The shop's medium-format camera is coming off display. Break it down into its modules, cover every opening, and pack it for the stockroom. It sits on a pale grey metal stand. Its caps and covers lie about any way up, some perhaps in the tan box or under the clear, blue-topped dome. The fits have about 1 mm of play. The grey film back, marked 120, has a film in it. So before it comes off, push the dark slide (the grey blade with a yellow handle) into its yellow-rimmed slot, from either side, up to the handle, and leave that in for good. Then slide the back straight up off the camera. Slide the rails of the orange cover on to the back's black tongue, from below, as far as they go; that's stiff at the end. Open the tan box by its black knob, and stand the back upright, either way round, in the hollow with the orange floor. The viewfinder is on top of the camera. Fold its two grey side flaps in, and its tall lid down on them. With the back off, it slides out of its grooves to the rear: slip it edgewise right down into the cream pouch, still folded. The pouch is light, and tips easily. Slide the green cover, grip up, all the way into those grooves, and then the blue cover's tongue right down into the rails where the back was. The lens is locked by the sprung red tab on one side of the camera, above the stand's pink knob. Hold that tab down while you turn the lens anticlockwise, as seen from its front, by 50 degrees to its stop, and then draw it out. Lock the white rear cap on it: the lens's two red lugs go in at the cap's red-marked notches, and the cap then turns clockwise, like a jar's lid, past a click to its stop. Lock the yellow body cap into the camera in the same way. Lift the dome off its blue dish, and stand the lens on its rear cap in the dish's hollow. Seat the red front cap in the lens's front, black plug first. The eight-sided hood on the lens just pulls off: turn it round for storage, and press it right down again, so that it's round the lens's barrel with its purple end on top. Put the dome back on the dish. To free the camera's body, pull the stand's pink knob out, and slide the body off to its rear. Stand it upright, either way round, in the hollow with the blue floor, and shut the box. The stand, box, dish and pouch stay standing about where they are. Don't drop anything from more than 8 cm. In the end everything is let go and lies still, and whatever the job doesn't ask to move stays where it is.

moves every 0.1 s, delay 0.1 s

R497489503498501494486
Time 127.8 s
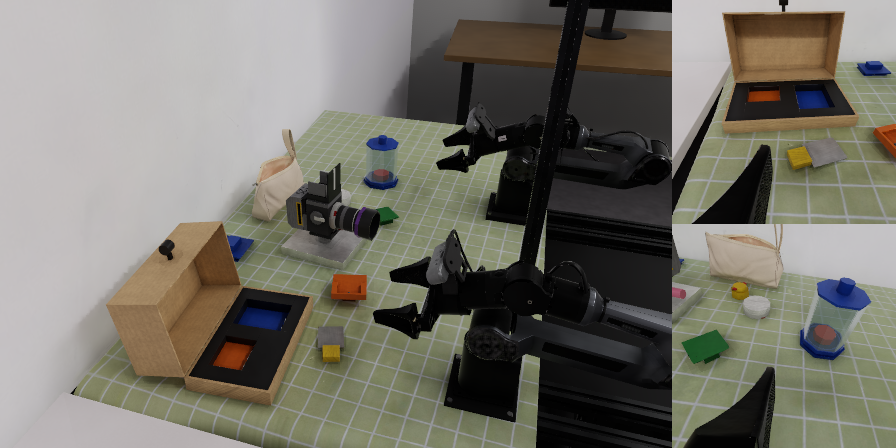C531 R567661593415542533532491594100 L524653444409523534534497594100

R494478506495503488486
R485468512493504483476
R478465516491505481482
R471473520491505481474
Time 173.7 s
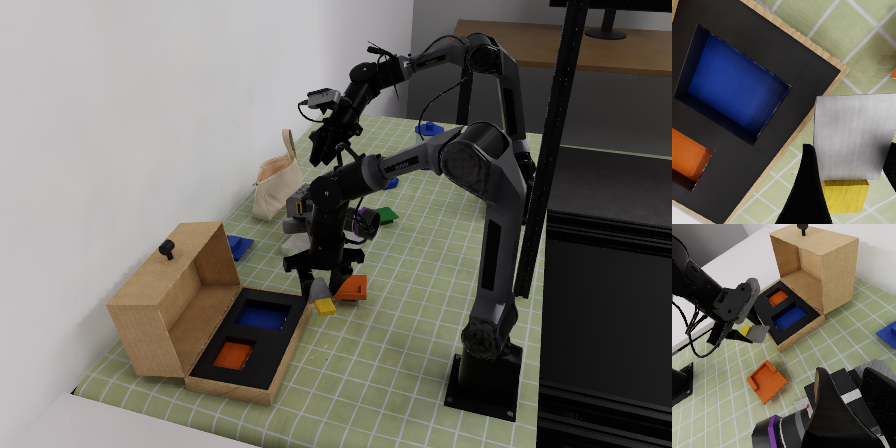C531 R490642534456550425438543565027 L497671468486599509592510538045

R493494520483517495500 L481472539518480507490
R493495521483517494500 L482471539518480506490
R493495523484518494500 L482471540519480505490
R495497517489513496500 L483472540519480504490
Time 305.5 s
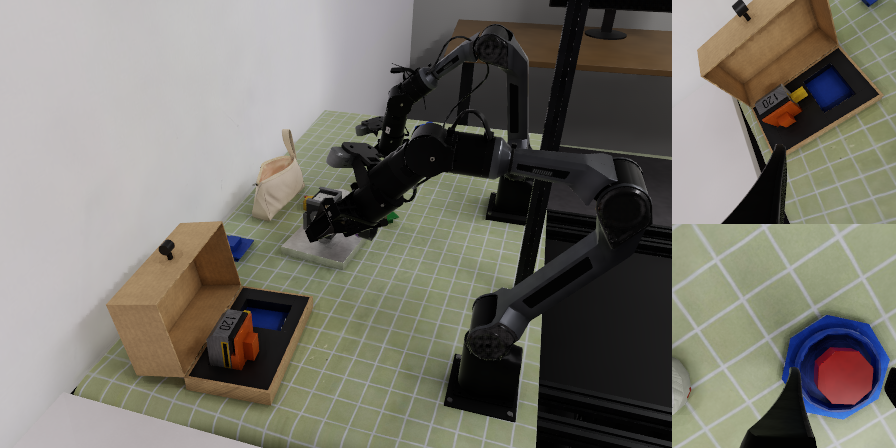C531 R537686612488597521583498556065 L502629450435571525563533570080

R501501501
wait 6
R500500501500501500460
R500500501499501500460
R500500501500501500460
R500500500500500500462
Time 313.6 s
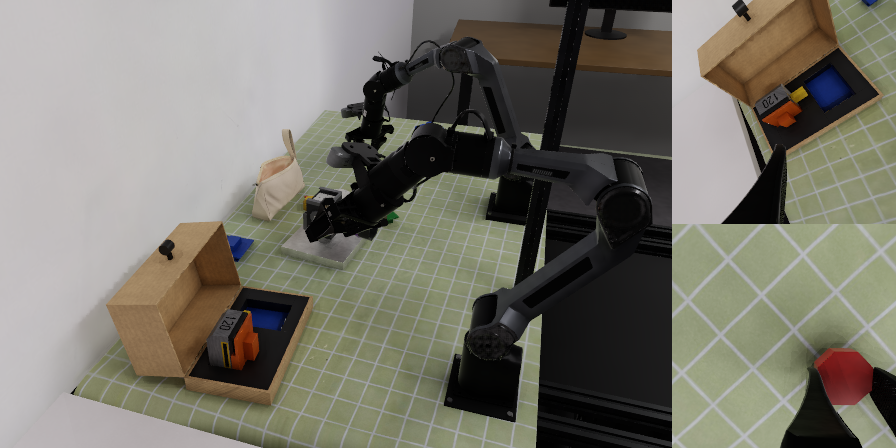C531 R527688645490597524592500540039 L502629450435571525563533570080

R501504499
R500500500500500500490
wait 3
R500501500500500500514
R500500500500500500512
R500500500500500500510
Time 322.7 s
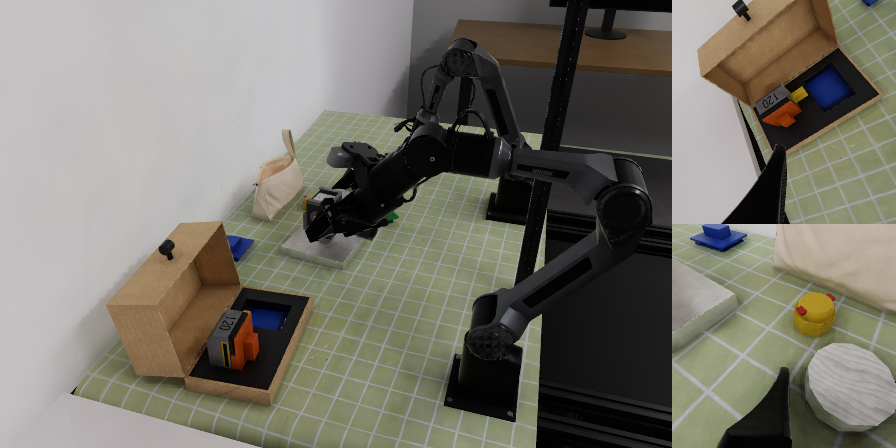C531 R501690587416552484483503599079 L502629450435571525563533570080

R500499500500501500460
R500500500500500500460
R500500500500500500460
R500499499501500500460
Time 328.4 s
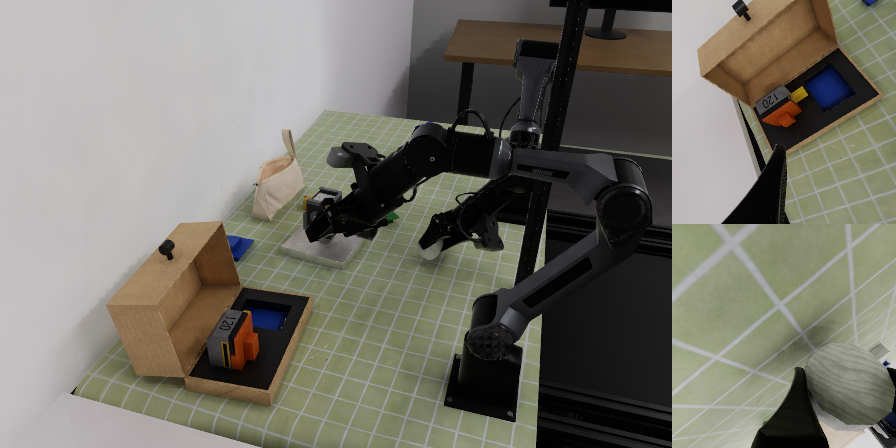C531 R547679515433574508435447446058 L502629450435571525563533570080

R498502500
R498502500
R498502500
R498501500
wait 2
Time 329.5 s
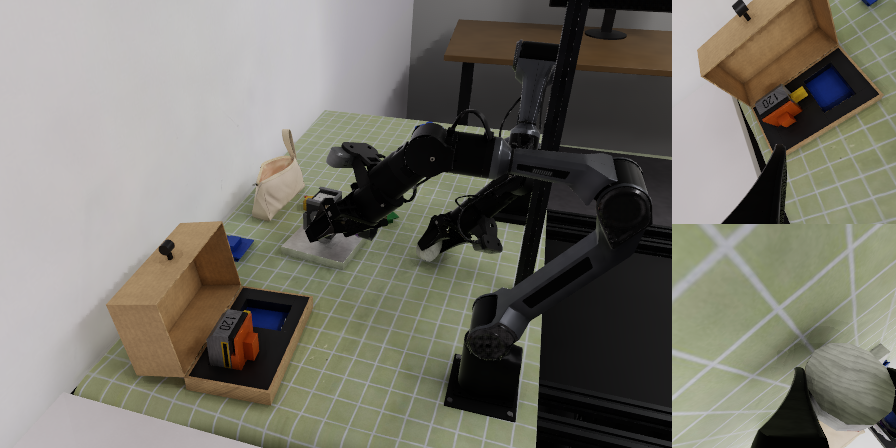C531 R547679515432573508435446446058 L502629450435571525563533570080

R501510502
R501510503
R502510502
R502507502
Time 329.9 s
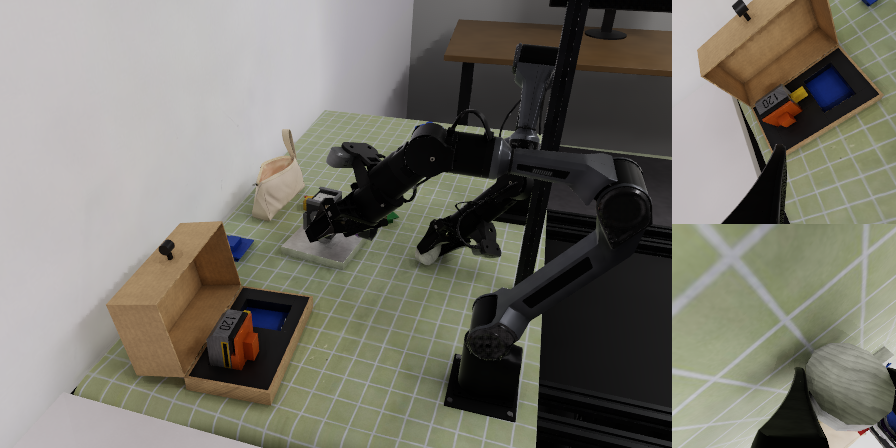C531 R547682515431572508436445446058 L502629450435571525563533570080

R502506502
R500500500500500500490
hold
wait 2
R500501500500500500514 L500507514504502496500
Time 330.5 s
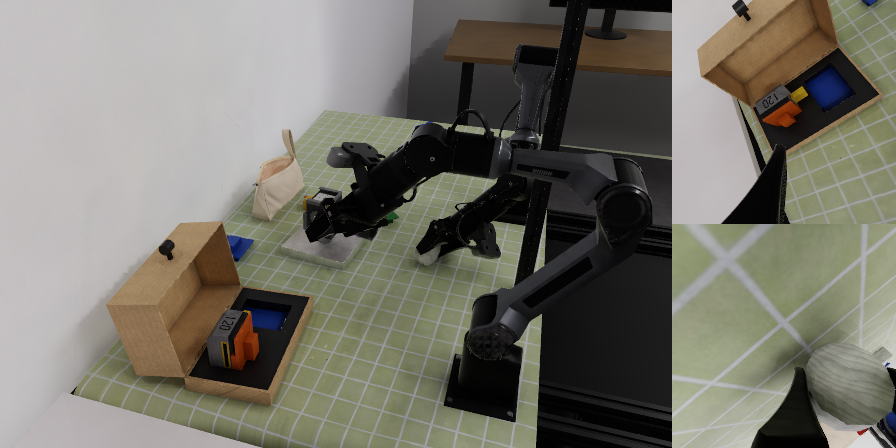C531 R546682514431572508436445446058 L502629450435571525563533570080

R500501500500500500512 L501514527509504491500
R500501500500500500510 L501513525509503492500
R507493500 L501515530511503490500
R514485499 L502517535513503488500
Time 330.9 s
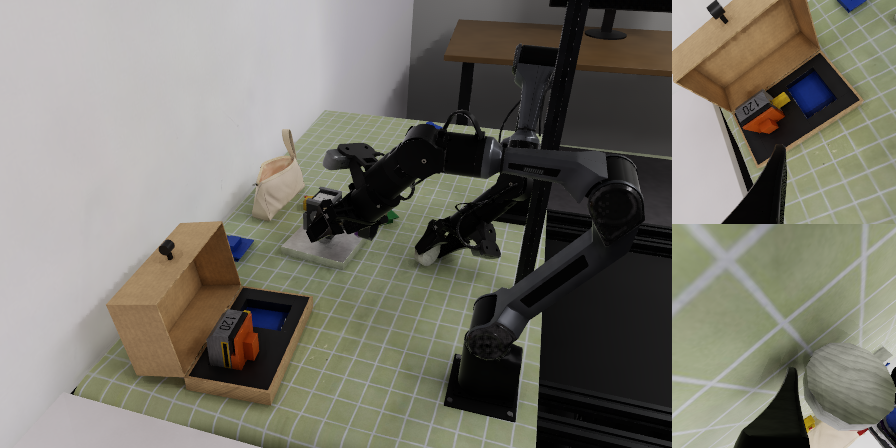C531 R546682514431572508436445446069 L503631456441574532568525569080

R516482499 L502515534512503489500
R513475503497502500500 L504516536513502488500
R510469506494503500500 L506517539514502486500
R507471507494504501500 L505515534513501487500
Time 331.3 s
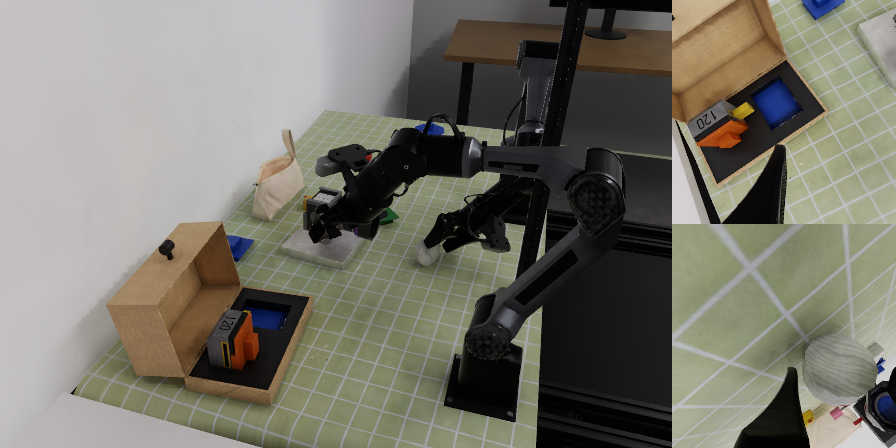C531 R551677514431572507436444448069 L504636466452576543573508568080

R499472515491508500500 L506515534512501487500
R492473522488513499500 L507515535512500486500
R487474528486517498500 L509516536512500485500
R486478532486519498500 L510516536512499484500
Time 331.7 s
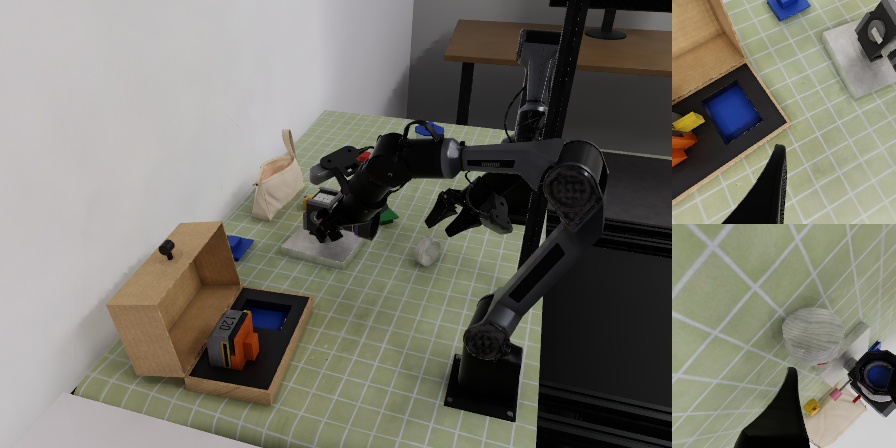C531 R551668517431572504433438458069 L506640475462577552574491567080

R486482533487520497500 L510514534511499485500
R487484533487521497500 L510514533511498485500
R488485532487521497500 L510513531510497486500
R489484531487521498500 L510512529509497486500
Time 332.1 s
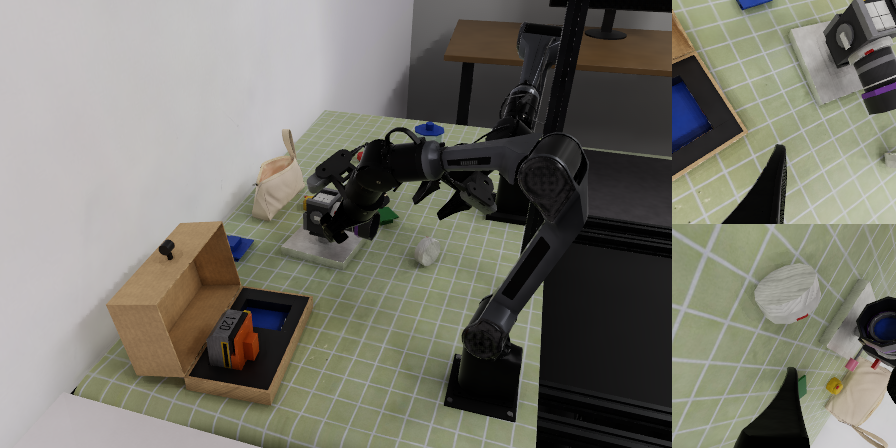C531 R545661529434575508425435487069 L509644487476575561570470564080

R489484530486521498500 L509512527508497486500
R489483529485521499500 L509512526508497486500
R490483528485521499500 L509511525507497487500
R491483526485520499500 L509510524507497487500
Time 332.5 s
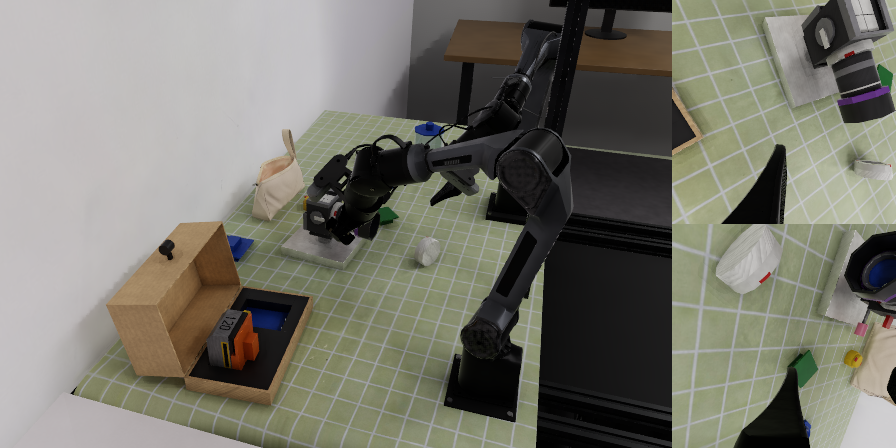C531 R542657540438578513424437514069 L512648495486573567563455563080

R492483526484520500500 L509510522506496488500
R493483526484520500500 L508510520505496488500
R493483526485520501500 L508509518505496489500
R494483525485519502500 L508509517504496489500
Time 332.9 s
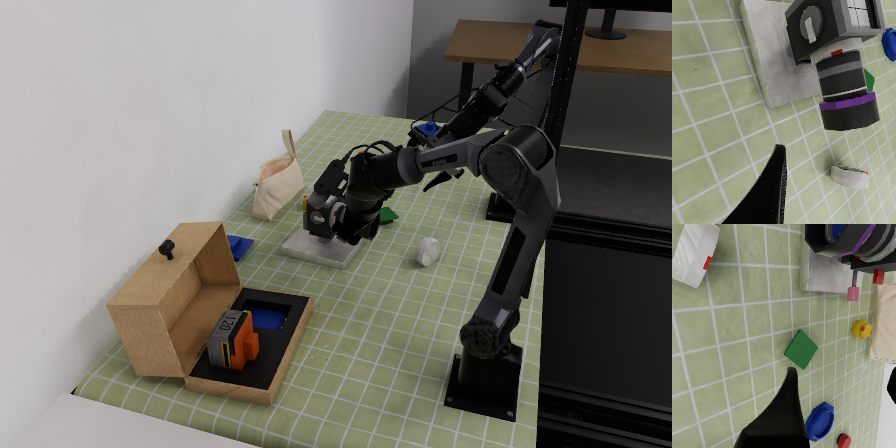C531 R540653551442580515430442542069 L514651501493571570555444562080

R495483526485519502500 L507509516504496490500
R495482526484520503500 L507509516503497491500
R495481525484520503500 L506508514503497491500
R496480524484519504500 L506508513503497491500
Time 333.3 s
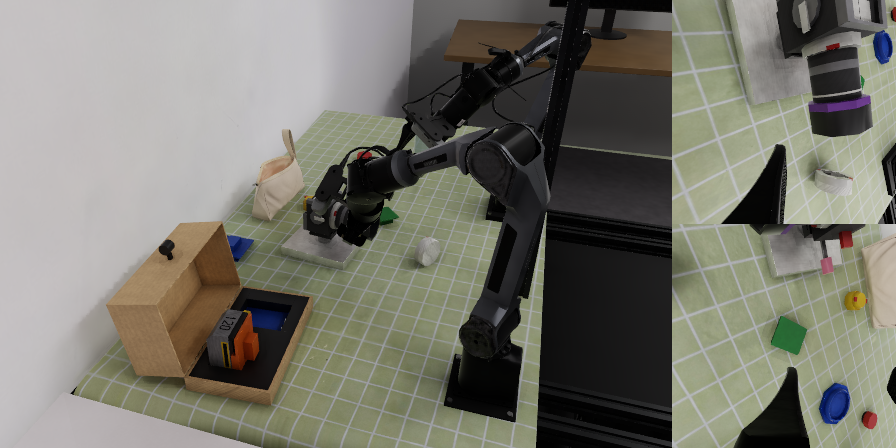C531 R539649561444582516443449565069 L517653506498569572548437561080

R497480524484519505500 L505507512503496492500
R497479524485519506500 L505506511502497493500
R498479524485519507500 L505506510502497493500
R498478524485519507500 L504506509502497494500
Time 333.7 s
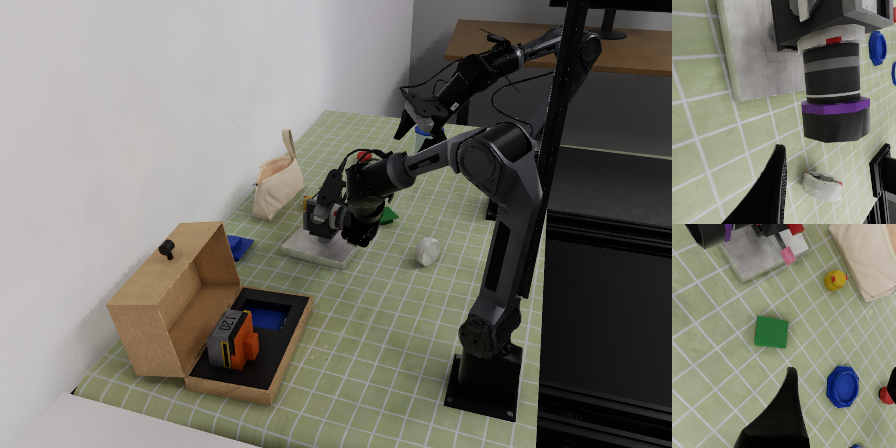C531 R540645570445582516462459583069 L518655510501567574541432561080

R499477525484519508500 L504505509502497494500
R499477524484519509500 L504505508501497495500
R499476524485518509500 L503505506501498495500
R499475524486518510500 L503505506501498495500
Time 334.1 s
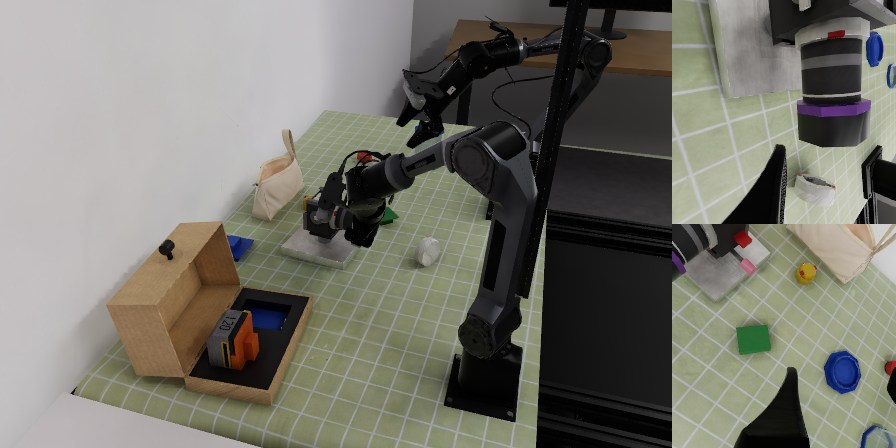C531 R541641578444581516482470594069 L519656512502566575537430561080

R500474525487518511500 L503504505501498496500
R501474524487518512500 L502503505501498496500
R500480516491512509500 L502502503501499497500
R499481514492510509500 L501502502
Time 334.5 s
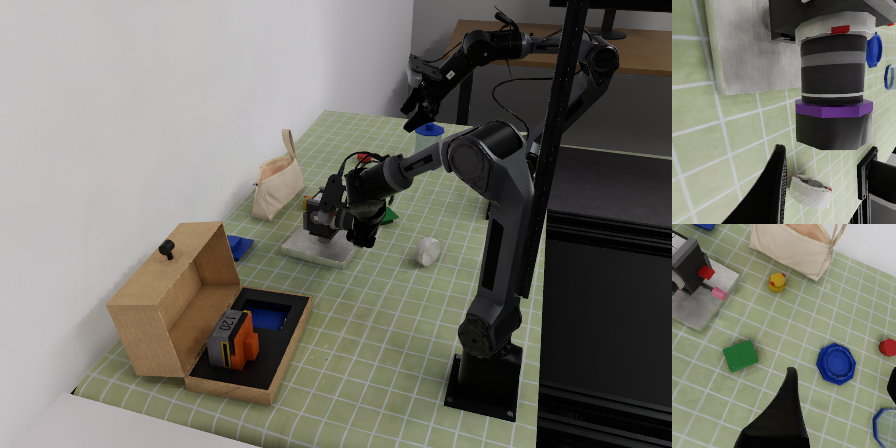C531 R543636586441579517506483598069 L519657513504566575534428561080

R499482514493510509500 L501502502
R500481514494510509500 L501502502
R499483511495507508500 L501502502
R499485510496507507500 L501502502
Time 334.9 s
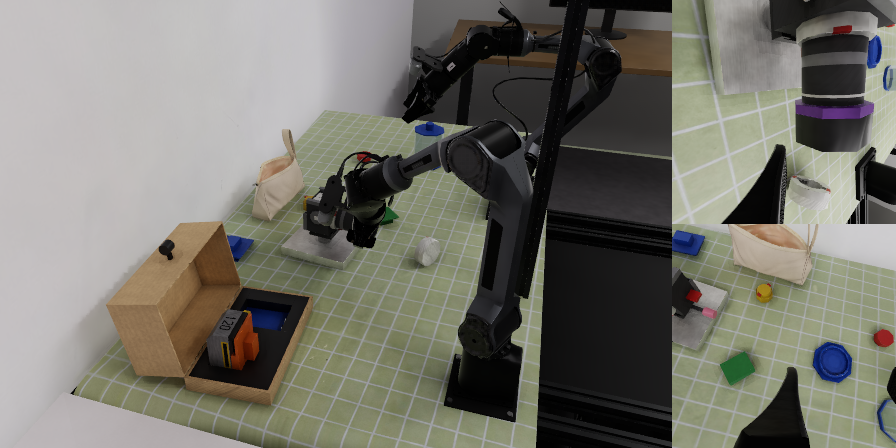C531 R544633591439577519520492598069 L519658513504566575533428561080

R499488509496506507500 L501502502
R499489508496506506500 L501502501
R499489509496506506500
R498490509496506506500 L500501501500499499500
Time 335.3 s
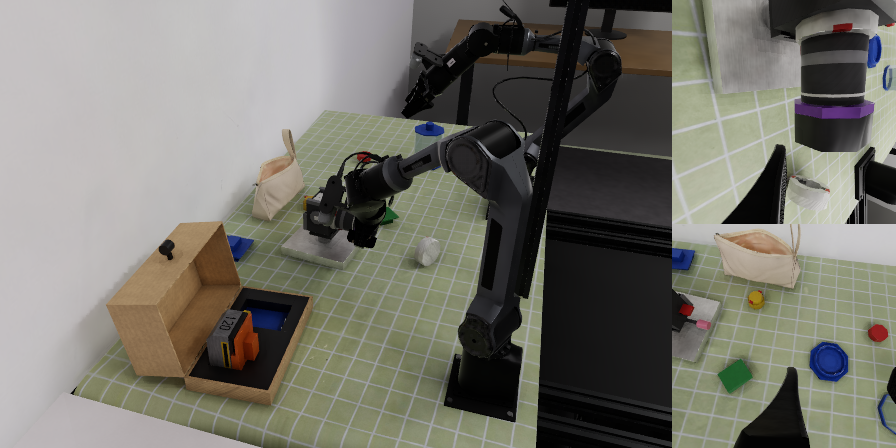C531 R545632594439576520527497596069 L520658514504566575532428561080

R498490509496506506500
R498490506498504505500
R497491503499502505500
R497491501500500504500
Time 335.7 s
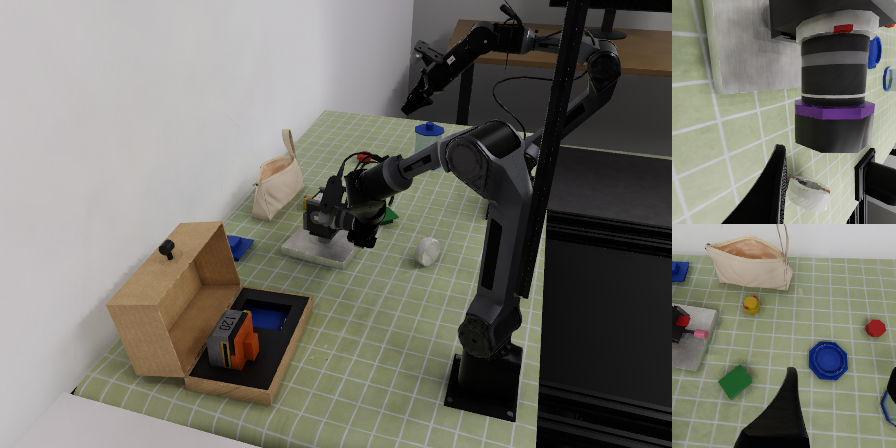C531 R546632596438576520533501594069 L520658514504566575532428561080

R497492501500500504500
R497492501501500504500
R497492501501500504500
R497492501501500504500
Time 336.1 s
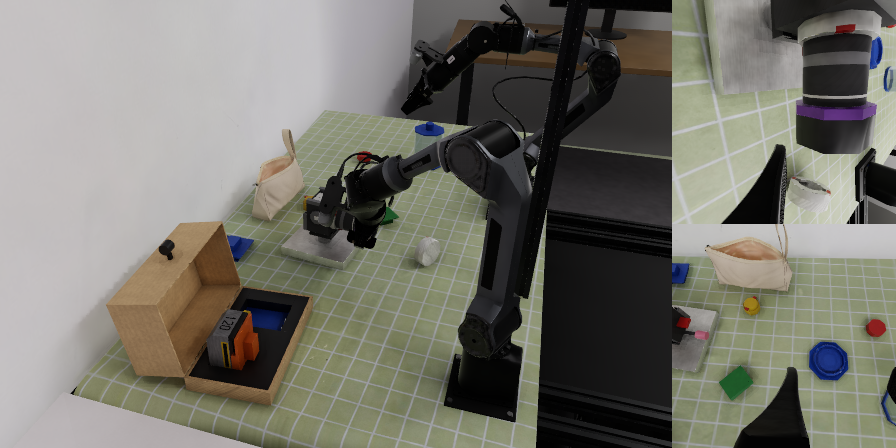C531 R546632596438576520533502594069 L520658514504566575532428561080

R497492500501500504500
R497492500501500504500
R497492500501500504500
R497492501501499504500
R497492501501499504500
R497492500501499504500
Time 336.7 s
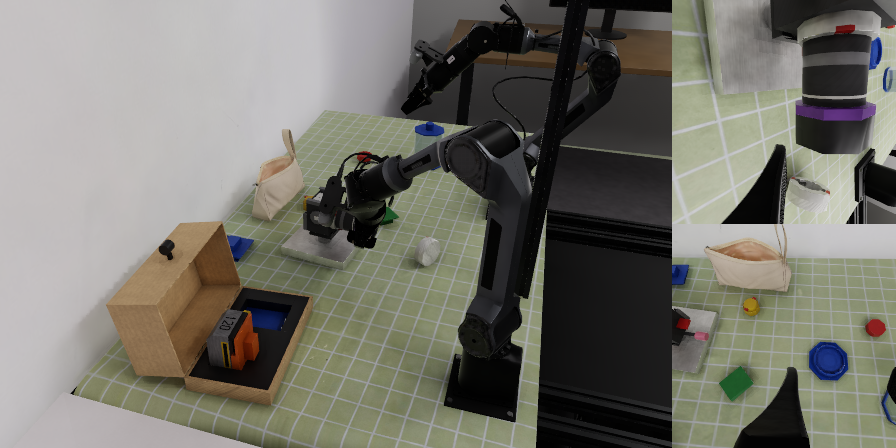C531 R546632596438576521534502594069 L519658514504566575532428561080

R497492500501499504500
R497492500501500504500
R497492500501500503500
R497492500501500504500
R497492501501499504500
R497493500501499503500
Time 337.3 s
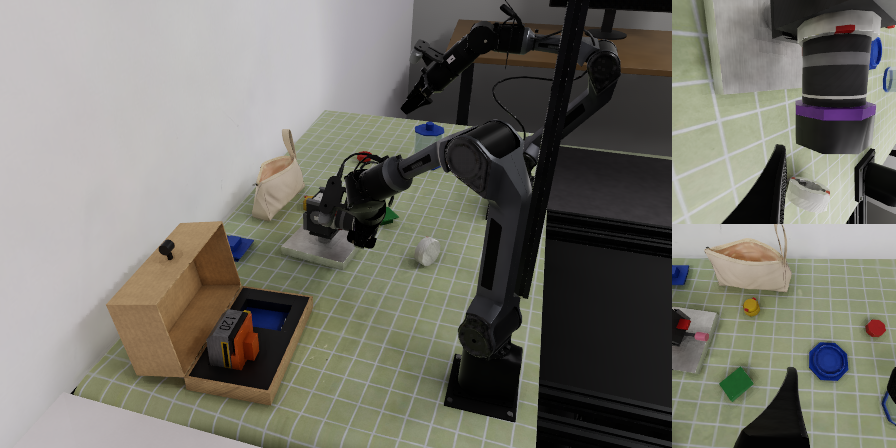C531 R546632596438576520534502594069 L519658514504566575532428561080

R497493500501499503500
R497493500501499503500
R497493500501499504500
R497492500501499504500
R497493500501499503500
R498493500501500503500
R498493500501500503500
R497493500501500503500 L500506506
R498493500501499503500 L501511511500501500500
R498493500501499503500 L500513514
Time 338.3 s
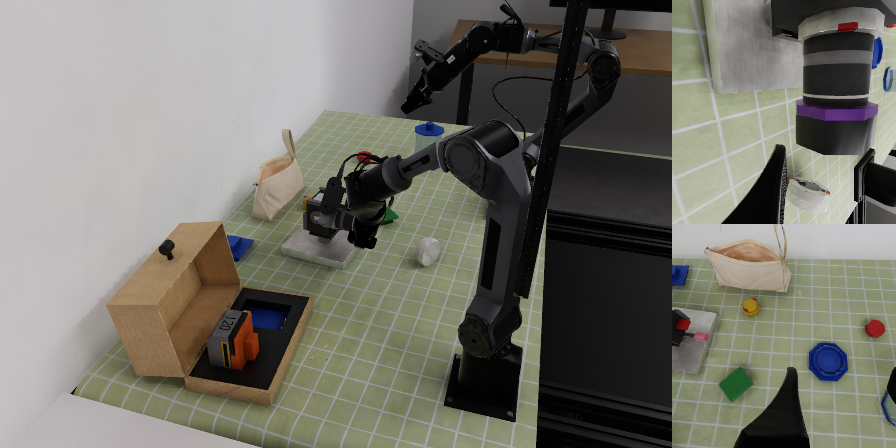C531 R546632597438576521534502594069 L520659514504566575531427562080

R498493500501499503500 L499508512
R497493500501499503500 L498505511501501503500
R497493500501499503500 L499504510502502503500
R497493499501499503500 L498504509501502502500
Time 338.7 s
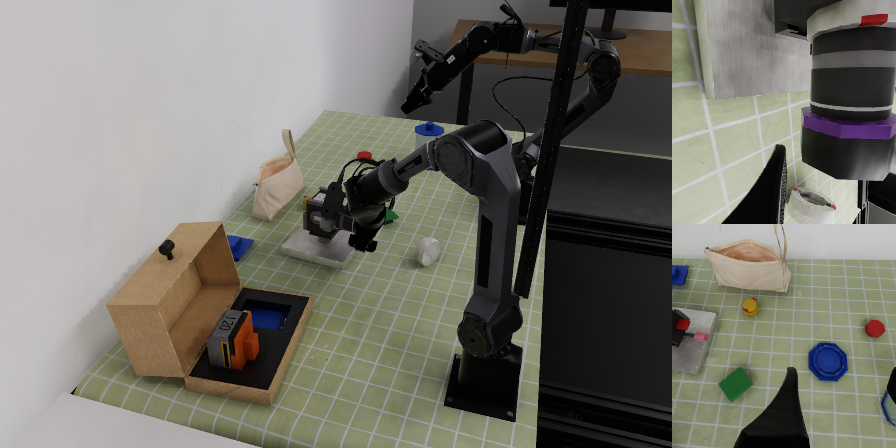C531 R546632597438576521534502594069 L520663518505566575530428562080

R497493499501499503500 L498503508
R497493500501499503500 L498503508
R498493500501500503500 L499503508
R498493500501499503500 L499502507
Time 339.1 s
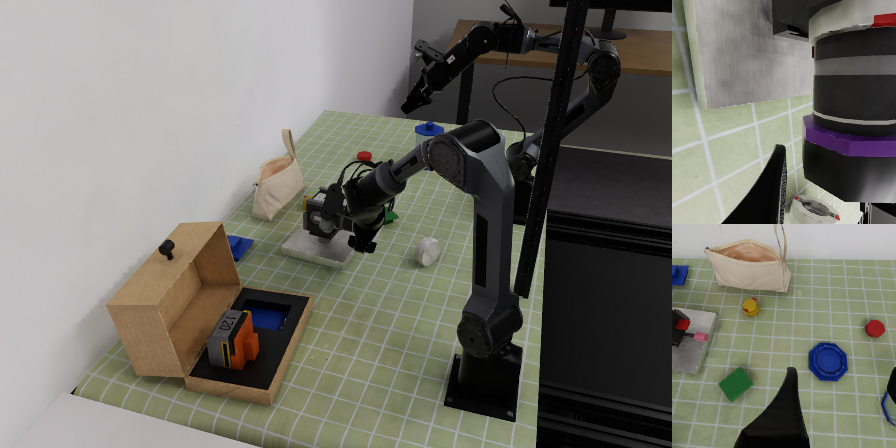C531 R546632597438576521534502594069 L520665520505566575531428562080

R497493500500499503500 L498500505
R498493500501499503500 L498498503
R497493500501499503500 L498498502
R498493500501500503500 L499498502
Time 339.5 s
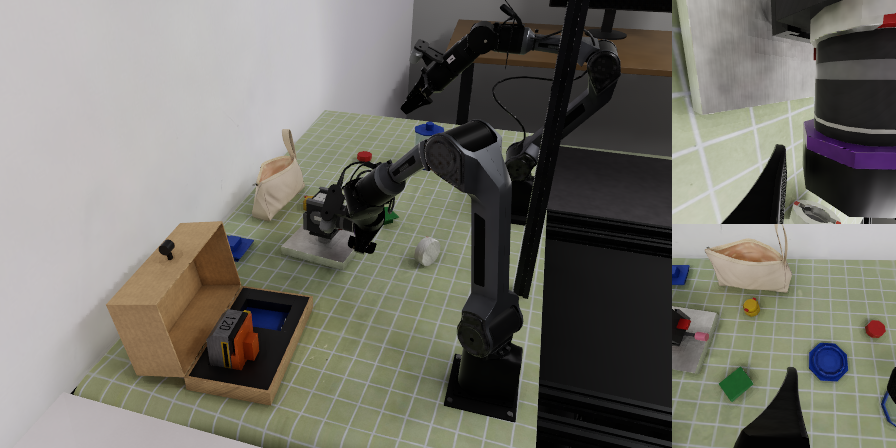C531 R546632596438576521534502594069 L520666521505566575531428562080

R498493500501500503500 L499498502
R498493500500500503500 L499497502
R498493500501499503500 L499497502
R498493500501499503500 L499498502
R497493499501499503500 L498498501
R497493500501499503500 L498498501
R497493500500500503500 L498497501
R498493500500500503500 L498497501
R498493499500499503500 L498497501
R497493499501499503500 L498497501
R498493500501499503500 L499498501
R498493500501500503500 L499498501
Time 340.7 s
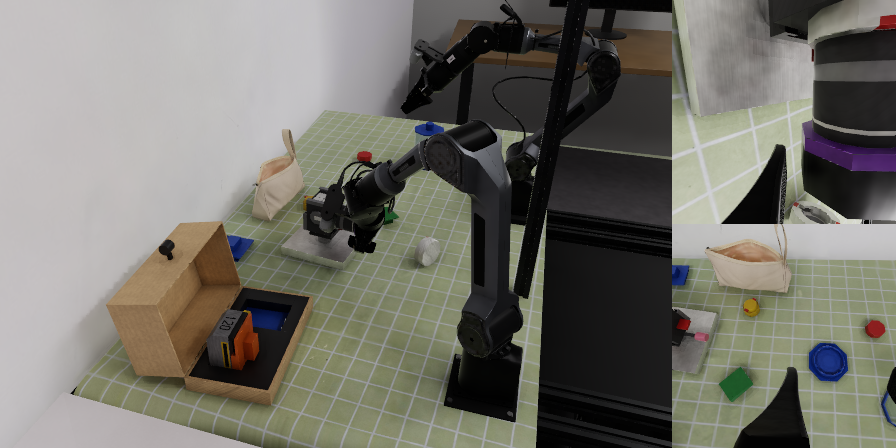C531 R546632596438576521534502594069 L520666522505566575531428562080

R498493500501500503500
R498493500500500503500
R498493500501499503500
R498493500501499503500
R497493499501499503500
R497493499501499503500
R498493500500499503500
R498493500500500503500
R498493500501499503500
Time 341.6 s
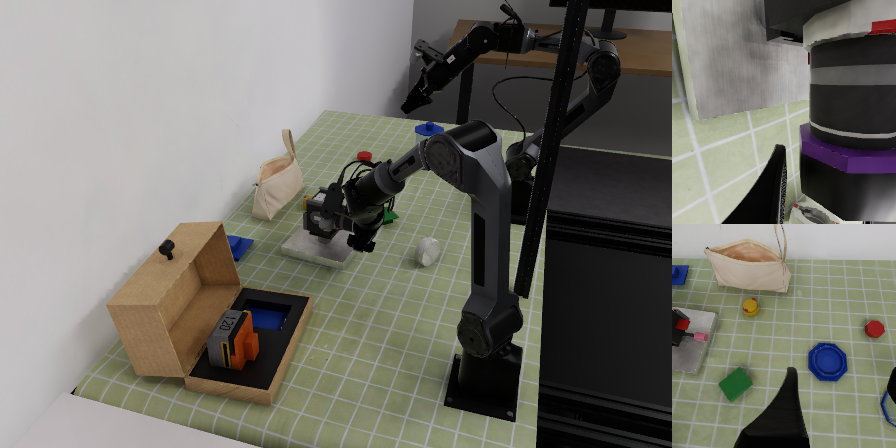C531 R546632597438576521534502594069 L520666522505566575532428561080

R497493500501500503500 L500500500501500501460
R497493499501499503500 L500500500501500501460
R498493500500500503500 L500500500500499500460
R498493500501499503500 L500500499500499499460
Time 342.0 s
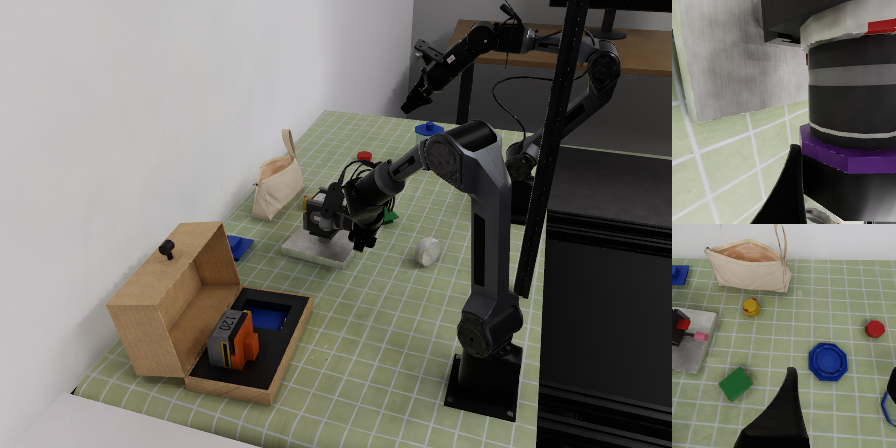C531 R546632597438576521534502594069 L520666522505565576533428560061

R497493500501499503500 L500500499500499499460
R497493499501499503500 L500500499500499499460
R498493499501500503500
R498493500500500503500
R498493500501500503500
